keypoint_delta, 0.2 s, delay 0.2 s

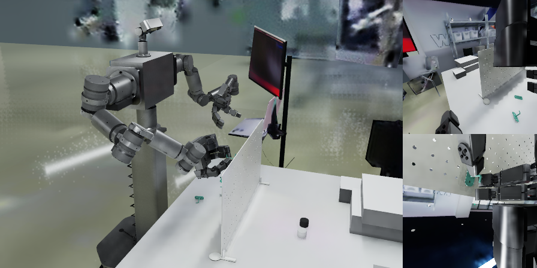R 125 685 1590, 97 -14 -19, -7 58 -81, 13, tips -109 -57 137, -101 -70 134, -77 -84 132, -51 -80 42, -35 -101 42. L 196 675 2187, 87 39 -31, -19 -32 -93, 168, tips -105 4 160, -204 187 112, -182 211 113, -47 84 41, -29 104 40. Camera 1015, 0 34 94, 100 0 0

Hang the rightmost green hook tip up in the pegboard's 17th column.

R505500498499504497500498504t500500500i500500500r500500500l500500500 Lt500500500i500500500m500500500r500500499l500500499
